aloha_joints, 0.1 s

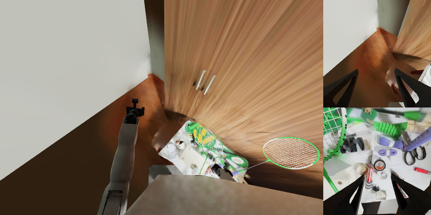R joints 25 -5 -15 64 -44 -28 -18, 141 -410 96, 11 -13 -99, -76 -65 0, 68. L joints -7 9 0 -97 0 41 -1, 585 291 470, 76 9 -64, -1 -99 -15, 89. Torso joints -100. Base. Camera 163 62 1208, 50 3 -86, 1 -100 -3
[-0.118, 0.152, -0.001, -1.697, 0.006, 0.716, -0.010, 0.99, 0.437, -0.086, -0.269, 1.112, -0.769, -0.490, -0.316, 0.75, -0.100, 0.000, 0.000, 0.000]

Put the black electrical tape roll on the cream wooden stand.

[-0.118, 0.152, -0.001, -1.697, 0.006, 0.716, -0.010, 0.99, 0.404, -0.065, -0.305, 1.062, -0.797, -0.462, -0.334, 0.76, -0.100, 0.000, 0.000, 0.000]
